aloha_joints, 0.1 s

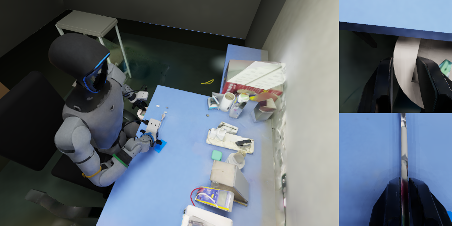R joints -31 -15 59 -13 11 47 26, 164 93 20, 3 73 -69, 100 -6 -2, 8. L joints 53 1 25 -24 -4 20 -30, 37 255 -29, 58 8 -81, 14 -99 1, 20. Camera 341 -273 782, -16 54 -82, 96 29 1
[0.932, 0.018, 0.443, -0.422, -0.062, 0.355, -0.516, 0.25, -0.540, -0.259, 1.022, -0.218, 0.190, 0.820, 0.454, 0.10]

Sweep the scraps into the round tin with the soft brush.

[0.932, 0.018, 0.443, -0.422, -0.062, 0.355, -0.516, 0.00, -0.554, -0.234, 0.997, -0.130, 0.187, 0.730, 0.452, 0.00]
